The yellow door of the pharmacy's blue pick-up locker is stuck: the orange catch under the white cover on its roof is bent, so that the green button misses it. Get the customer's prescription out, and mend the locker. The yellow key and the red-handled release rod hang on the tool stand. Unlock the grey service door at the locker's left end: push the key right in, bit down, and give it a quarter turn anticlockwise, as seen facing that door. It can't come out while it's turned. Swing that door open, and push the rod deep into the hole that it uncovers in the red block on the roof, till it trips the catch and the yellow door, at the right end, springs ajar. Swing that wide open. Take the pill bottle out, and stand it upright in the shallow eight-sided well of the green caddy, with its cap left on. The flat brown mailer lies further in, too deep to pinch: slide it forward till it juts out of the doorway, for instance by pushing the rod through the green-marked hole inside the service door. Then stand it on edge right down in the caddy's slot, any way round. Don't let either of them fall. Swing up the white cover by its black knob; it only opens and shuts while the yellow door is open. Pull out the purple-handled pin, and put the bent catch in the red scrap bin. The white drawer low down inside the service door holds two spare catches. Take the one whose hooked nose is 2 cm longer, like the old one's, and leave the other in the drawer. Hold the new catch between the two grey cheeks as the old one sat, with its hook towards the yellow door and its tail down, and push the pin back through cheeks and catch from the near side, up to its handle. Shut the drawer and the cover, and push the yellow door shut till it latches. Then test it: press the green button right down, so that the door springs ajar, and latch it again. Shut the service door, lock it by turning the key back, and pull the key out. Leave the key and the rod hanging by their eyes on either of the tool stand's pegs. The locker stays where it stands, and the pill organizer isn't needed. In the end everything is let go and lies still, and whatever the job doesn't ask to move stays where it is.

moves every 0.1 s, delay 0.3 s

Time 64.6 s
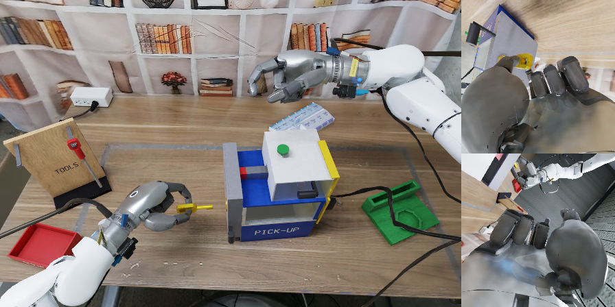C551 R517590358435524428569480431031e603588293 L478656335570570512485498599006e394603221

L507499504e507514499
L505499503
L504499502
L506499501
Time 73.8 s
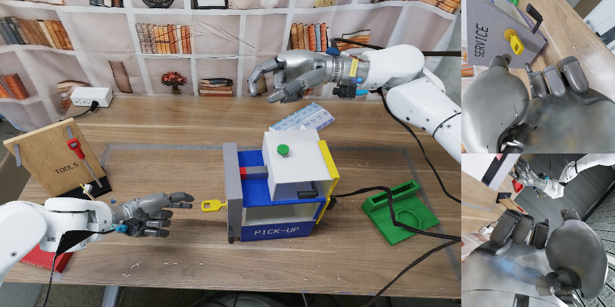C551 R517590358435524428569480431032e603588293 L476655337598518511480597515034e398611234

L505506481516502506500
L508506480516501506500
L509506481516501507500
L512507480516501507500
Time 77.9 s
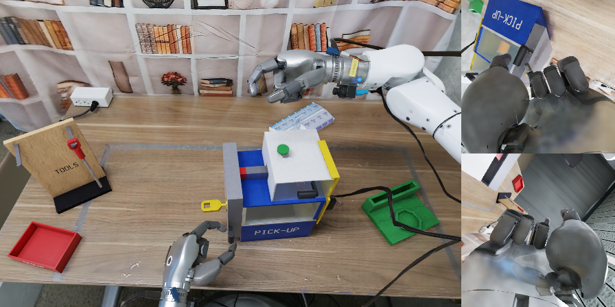C551 R517590358435524428569480431032e603588293 L499663319579540547448501586034e419628197

L505503503
L503502501
hold
hold
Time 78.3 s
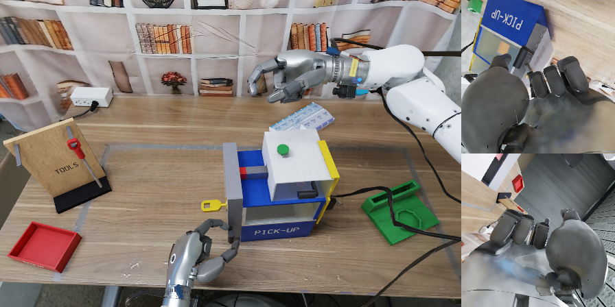C551 R517590358435524428569480431032e603588293 L501664320579540547448500586034e420630198

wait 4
L500500500500500501465
L500500500500500501465
L501499500500500500489
L500499501500500500489
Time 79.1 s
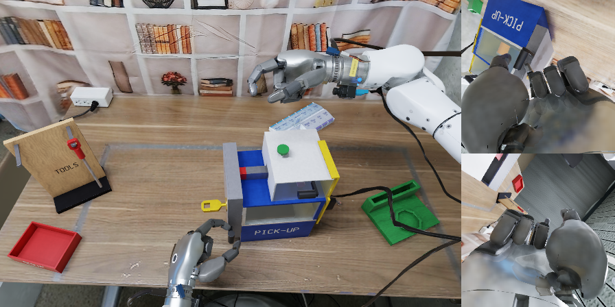C551 R517590358435524428569480431032e603588293 L501664320578540547448500586024e421630198

L500499501500500500489
L486499503499499502490
L471499505497499504490
L469499506498499505490
L467499509498498505490
L463499512497498505490
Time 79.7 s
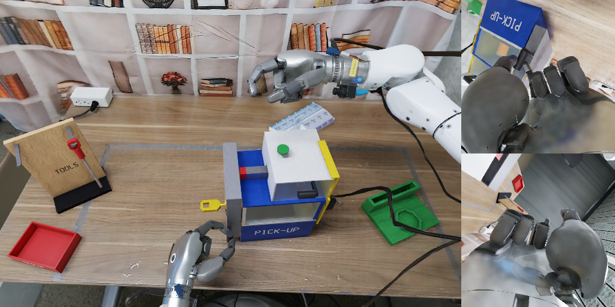C551 R517590358435524428569480431032e603588293 L499664320578542547448501586014e419629198

L467499512498498505490
L467499516498498506490
L466499519497498506490
L469499518497498506490
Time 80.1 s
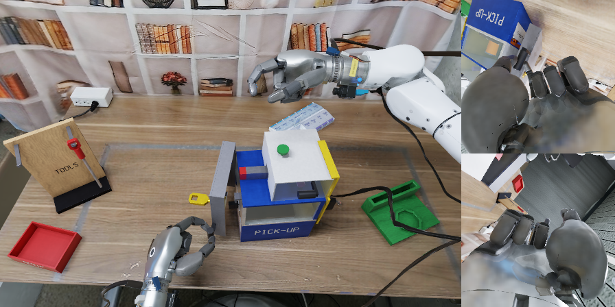C551 R517590358435524428569480431032e603588293 L487664323575548546447501585014e413624198

L472499521497499505490
L474499523497500505490
L478499520498500505490
L481499522497500505490
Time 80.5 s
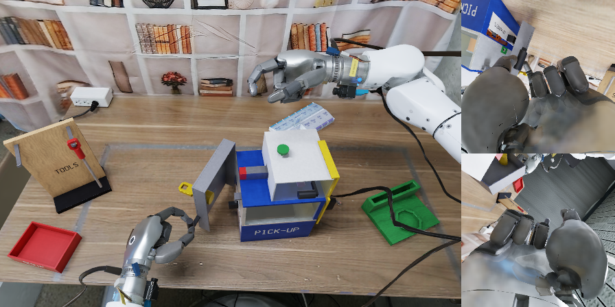C551 R517590358435524428569480431032e603588293 L474664330570556545445501584014e408620201

L480499525496500505490
L484499522497500504490
L486499524497500504490
L485499529497500504490
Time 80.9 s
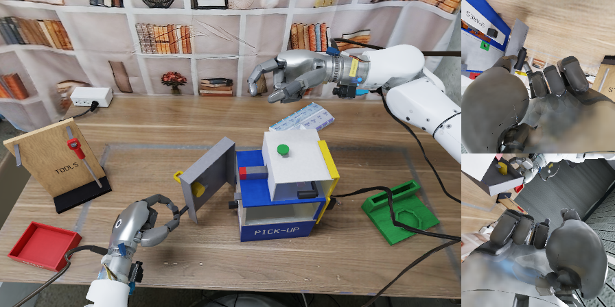C551 R517590358435524428569480431032e603588293 L464664340564563544444500583014e405619206

L488499525497500504490
L490499526497500504490
L490499532497500504490
L492499528497500503490
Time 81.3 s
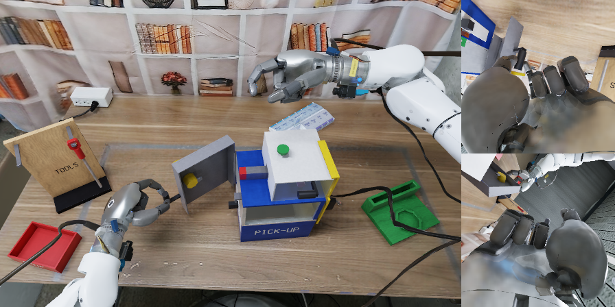C551 R517590358435524428569480431032e603588293 L458664349560568542443500582014e404619214

L495499529497499504490
L496499533497499505490
L498499529497500504490
L500499530497500504490
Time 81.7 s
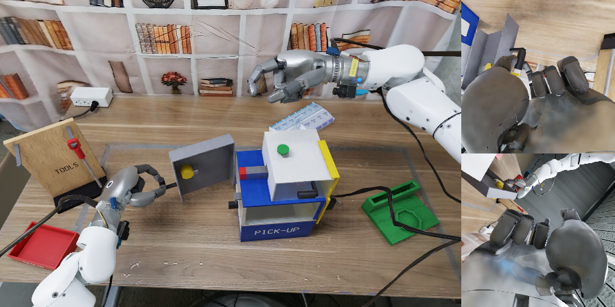C551 R517590358435524428569480431032e603588293 L455664359557572539443500582014e404620222

L502499531497500504490
L502499529497499503490
L502499517
L503499514499500502490
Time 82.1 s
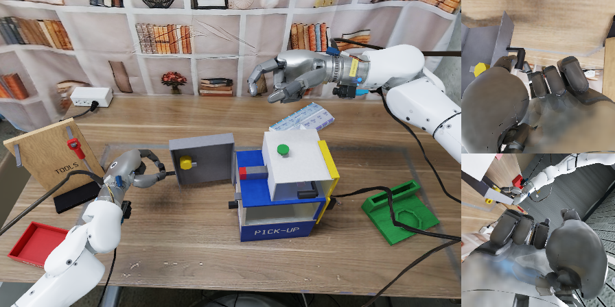C551 R517590358435524428569480431032e603588293 L454664371551578537442500581014e405621233

L504500514
L504500514499500502490
L503500512
L503500509499500501490
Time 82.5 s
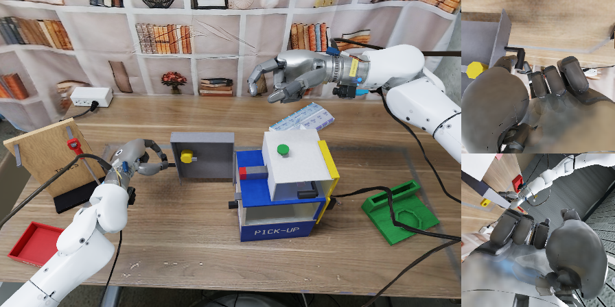C551 R517590358435524428569480431032e603588293 L455664379548580535441500581014e408622242

L503500508
L503500508499500501490
L502500508
L502500507499500501490
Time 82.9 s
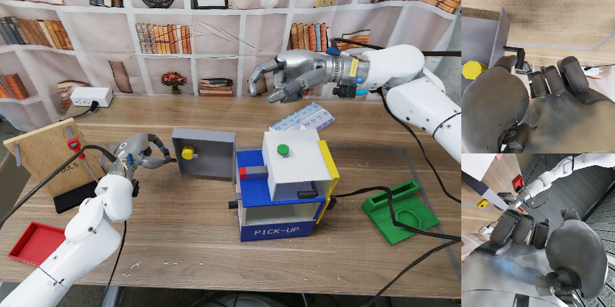C551 R517590358435524428569480431032e603588293 L456664383547581535441500581014e410622246

L501500504
hold
hold
hold
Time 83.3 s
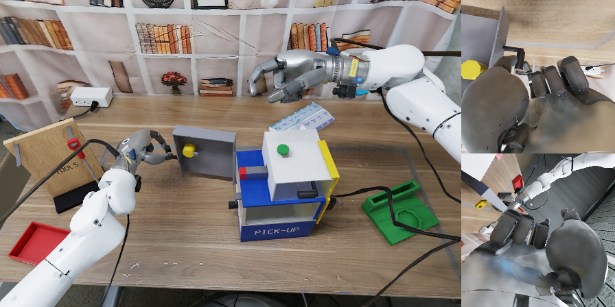C551 R517590358435524428569480431032e603588293 L456664386546582534441500581014e411622249

L500500500500500500529
L500500500500500500529
L500500500500500500521
hold
hold
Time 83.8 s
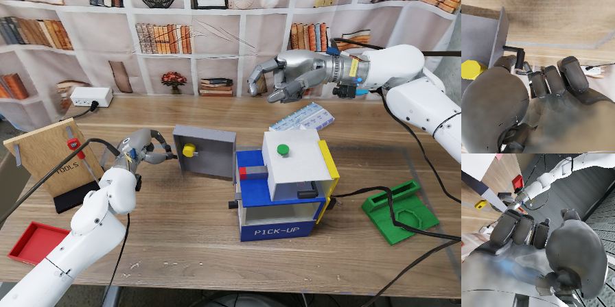C551 R517590358435524428569480431032e603588293 L456664386546582534441500581025e411622249

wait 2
L494489496
L488478491
L481470485503494498500
L478470480505489496500
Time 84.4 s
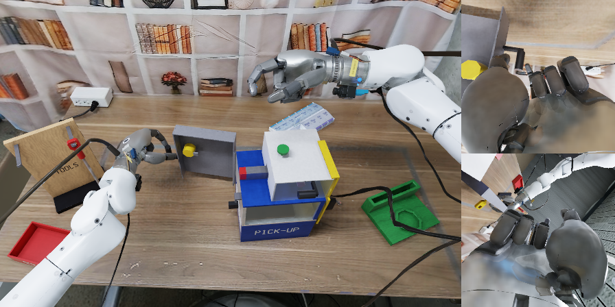C551 R517590358435524428569480431032e603588293 L456664385546583533441501581038e410622248

L479479474507486494500
L479484473508485493500
L479490470508484492500
L478492470508484493500
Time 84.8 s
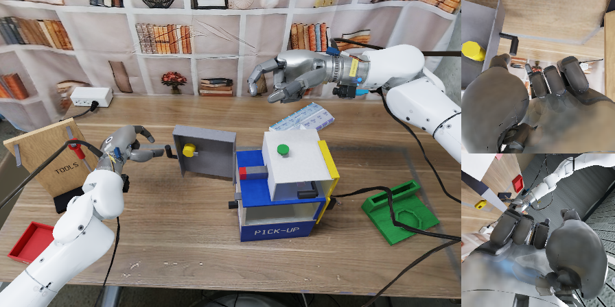C551 R517590358435524428569480431032e603588293 L449653380544579542433498574038e407621241

L487498481504490496500
L485498482504490496500
L478492479508486495500
L484497483506490497500
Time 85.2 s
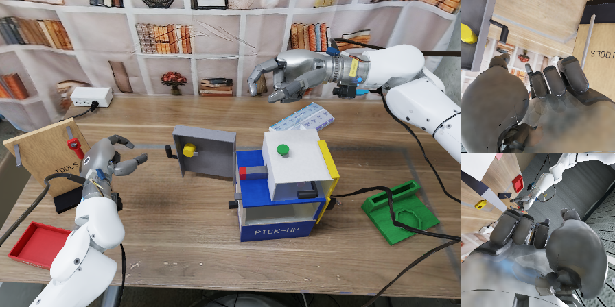C551 R517590358435524428569480431032e603588293 L440648371540569560419498558038e411628228

L483500483505490497500
L475494482508486496500
L483497487506491497500
L481498489506491497500
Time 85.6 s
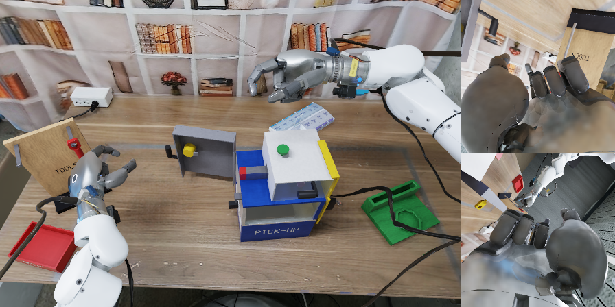C551 R517590358435524428569480431032e603588293 L432646364532561572410497543038e418633219

L471494488509486497500
L466495489510484496500
L471497494509487497500
L475497497507490498500
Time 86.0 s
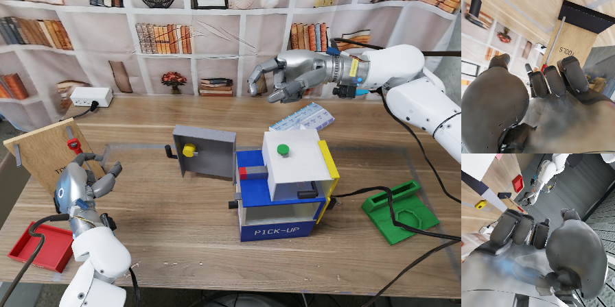C551 R517590358435524428569480431032e603588293 L422644359521551583404497526038e425637214

L480496500506492499500
L483495502505494499500e520508505
L486496502504495499500e521508505
L488498501504495498500
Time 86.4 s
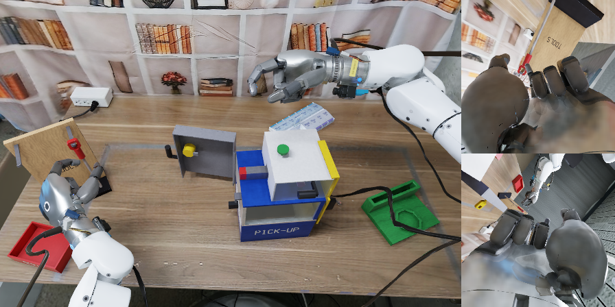C551 R517590358435524428569480431032e603588293 L413643357510542590401499511038e433640213

L490497501503496499500
L491496501503497500500
L491496501503497500500
L491498501502497499500e516505505
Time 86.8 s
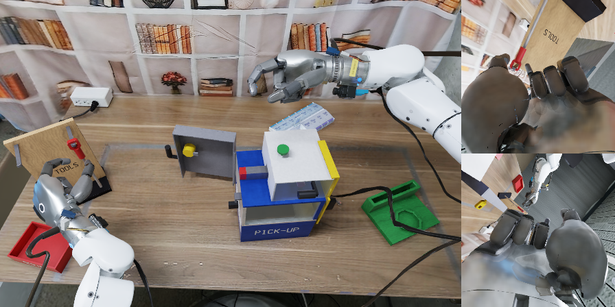C551 R517590358435524428569480431032e603588293 L408642358505537593400500505038e439643215

L492497501502497499500e518505504
L495499500
L497499500
L498499500
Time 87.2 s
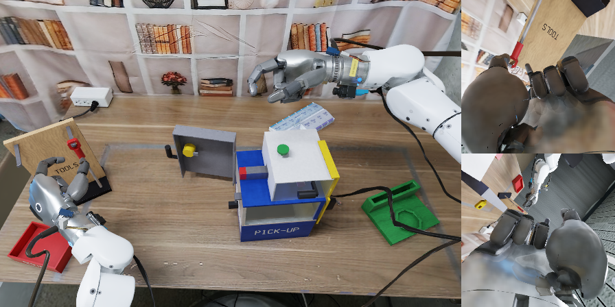C551 R517590358435524428569480431032e603588293 L406641358502535594400500502038e442644216

L498498500
L498498500
hold
hold
hold
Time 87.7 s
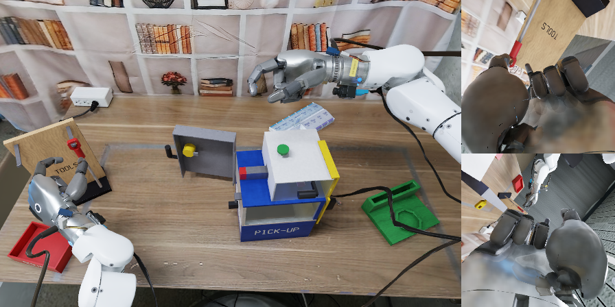C551 R517590358435524428569480431032e603588293 L405641358501534594400501501038e444644217

hold
L500502509
L500505517
L501504516
L502504514
L502504513
L502504512e509502511
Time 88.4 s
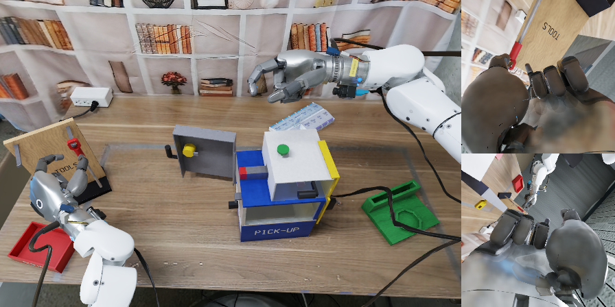C551 R517590358435524428569480431032e603588293 L404642363501534594400500500038e444644221

L502502508e511502507
L500504506
L499504506
L500503507
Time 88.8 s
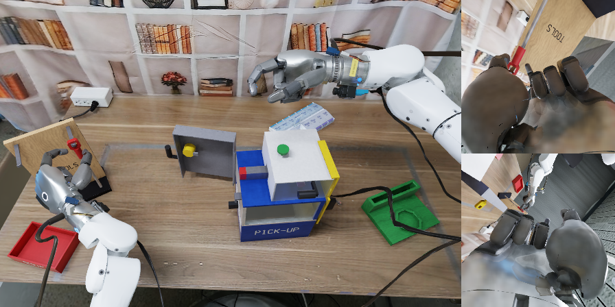C551 R517590358435524428569480431032e603588293 L405643366501534594400500501038e446645225

L500503508
L501502506
L502502503
L502501501e506501500
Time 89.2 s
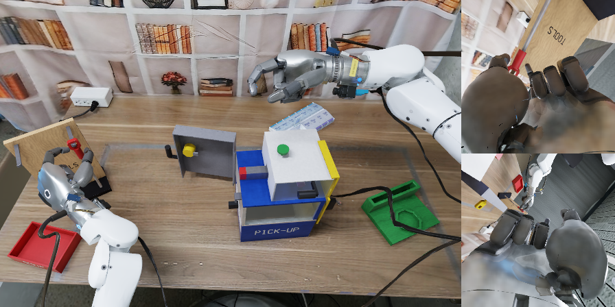C551 R517590358435524428569480431032e603588293 L405644369501534594400500501038e447645227

L502502501e506501500
hold
hold
hold
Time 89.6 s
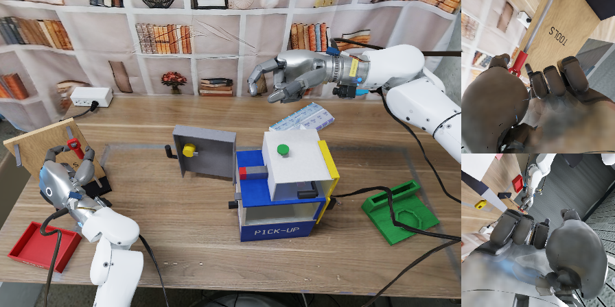C551 R517590358435524428569480431032e603588293 L405644370501534594400500501038e448645229

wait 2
L500500500499501500461
L500500500499501500461
L499499499500500500491
L500500499500500500491
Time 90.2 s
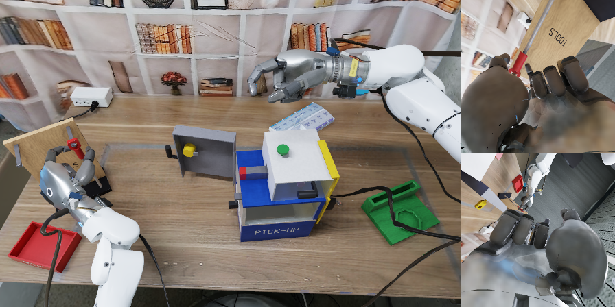C551 R517590358435524428569480431032e603588293 L405644370501534594400501501025e448645229

L500499500500500500491
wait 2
R502499498508501502500 L501496499
R504497496516503504500 L501493498
R505496494519503506500 L506495490
R505496492518502506500 L510499483
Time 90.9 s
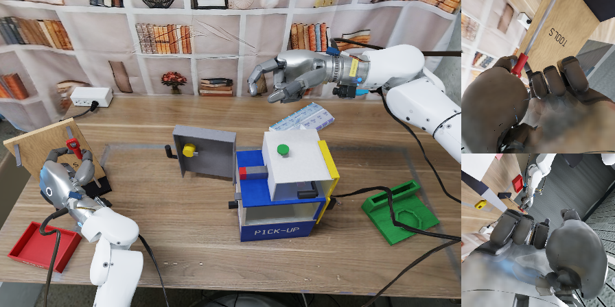C551 R517590358434527430569484429032e604588293 L405644370502534594400501501012e448645228

R504496493518502506500 L518499478500503501491
R504496493519502505500 L524496477500505502491
R504496494518502505500 L531490483501511504491
R504496494516502505500 L534485490502515505491
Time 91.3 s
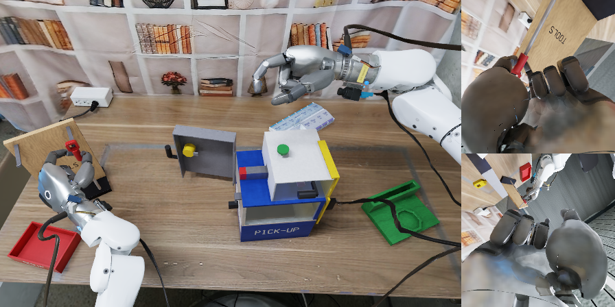C551 R519588356430538440567506426032e607590290 L407642366502534594400500502012e448645224

R503498496511502504500 L524488494502512504491
R504498496512502504500 L524488495502512504491
R504497495515502504500 L529486495502514505491
R503497496511502504500 L523488495501511505491
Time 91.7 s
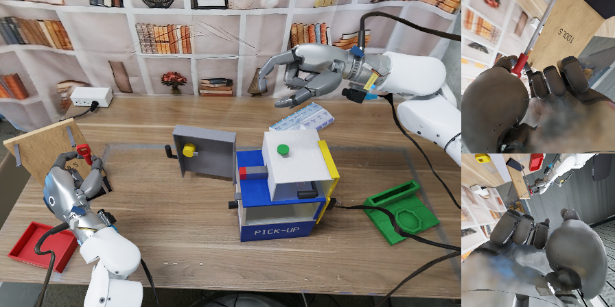C551 R520586354425547452563528428032e609592289 L418637360513532594401495516012e445644213

R504497497511502504500 L523488494501512504491
R504498495514502504500 L528484494502514505491
R504497497511502504500 L521487495502511504491
R502498499505501502500 L522488495502512504491
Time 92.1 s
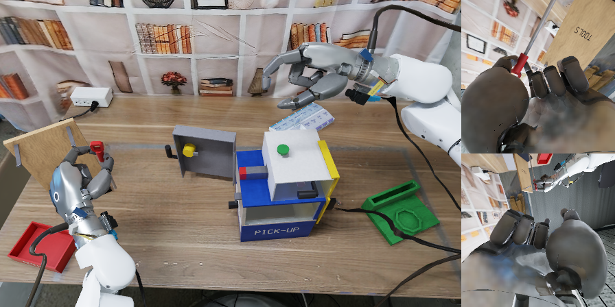C551 R521585351422551465559545433032e610593288 L429631358529531590407488534012e438641207

L527485494502514505491
L522486495502511505491
Re495507500 L522486495502511505491
Re495508499 L527484495502514505491
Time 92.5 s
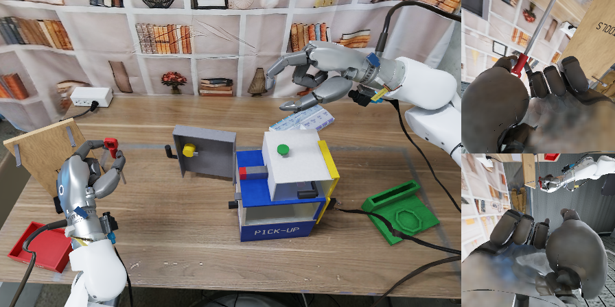C551 R522584351420552471557553438032e610595287 L438626356542530586414482548012e432638204

L522486496502512504491
L521486496502511504491
L527484495502514505491
L522486496502511504491
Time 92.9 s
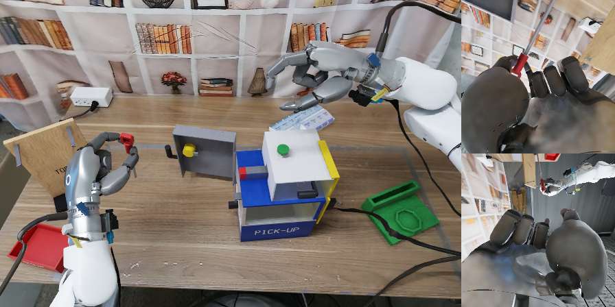C551 R522584351419552471557554437032e609596287 L449619354555531577427474563012e425634204

L521485496502511505491
L527483495502514505491
Re495507500 L521484496502511504491
Re494507500 L521485497502511504491
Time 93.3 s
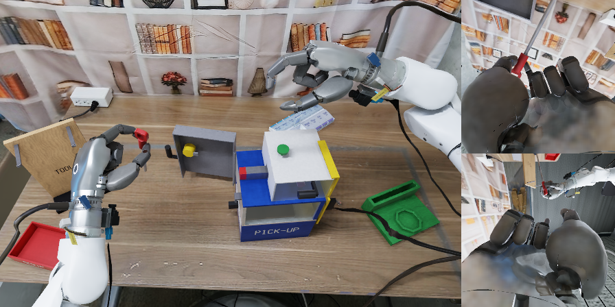C551 R522584351419552471557554438032e609596287 L457615352564533569438469572012e420632205

R501498501 L527483496503514505491
L522484497503512505491
L521484498502511505491
L526483497502514505491
